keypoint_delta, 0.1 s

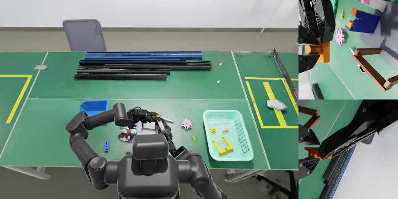R 70 1164 566, -31 22 93, 87 -33 37, 29. L 49 1145 586, 66 67 33, -41 -4 91, 20. Camera 1384, 0 84 54, 100 1 0

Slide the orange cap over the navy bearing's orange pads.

R500500500483505493517493507 L500500500508500482492499518
